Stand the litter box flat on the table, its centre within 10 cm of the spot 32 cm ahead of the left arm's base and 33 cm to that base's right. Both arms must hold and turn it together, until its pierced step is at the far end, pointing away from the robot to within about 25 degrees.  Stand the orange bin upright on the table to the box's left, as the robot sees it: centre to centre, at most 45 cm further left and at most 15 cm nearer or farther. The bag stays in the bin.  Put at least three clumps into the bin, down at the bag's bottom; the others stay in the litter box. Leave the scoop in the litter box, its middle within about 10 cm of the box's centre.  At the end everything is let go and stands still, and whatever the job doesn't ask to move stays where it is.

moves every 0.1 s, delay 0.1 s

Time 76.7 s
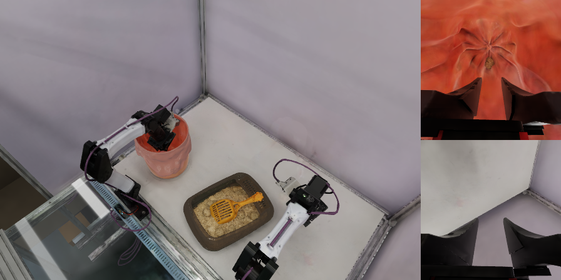C552 R598746356534589530573455552051 L442759439517595527583501444042

L507426477505504496500
L518433473507506495500
L525438470508506494500
L527457467506506496500
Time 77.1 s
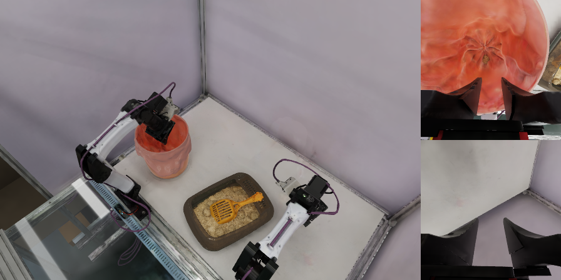C552 R598746356534589530573455552051 L449733434529589535578500437042

L526473467503505499500
L524486468501504502500
L525492468501504503500
L526493469501503502500
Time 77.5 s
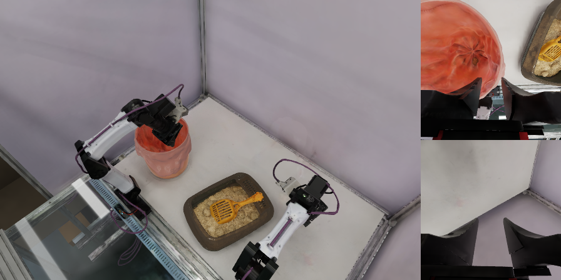C552 R598746356534589530573455552051 L459727423535588533570500428042

L526495468502504501500
L517495478
L517501479502500502514
L517507478502500503514
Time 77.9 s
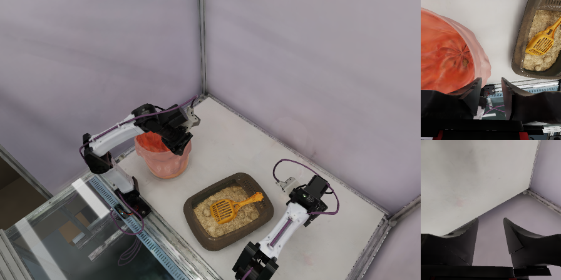C552 R598746356534589530573455552051 L468728413536589529563500422045

L521512473503502504510
L516509480503501502500
L515514482503500503500
L516520484503499503500
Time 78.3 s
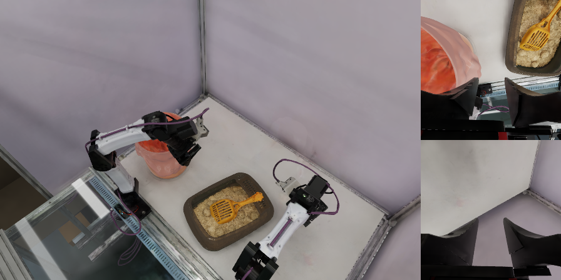C552 R598746356534589530573455552051 L473731406534590527558502419056

L520527479503500505500
L519525481502500505500
L520525481502500504500
L520525481503500503500
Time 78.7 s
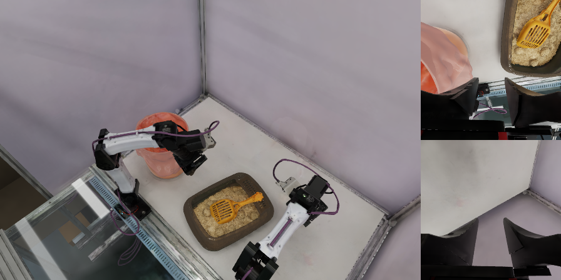C552 R598746356534589530573455552051 L478739399528592525555506417056

L521528477503501504500
L518524480503501504500
L519525480502501504500
L518526480502501504500
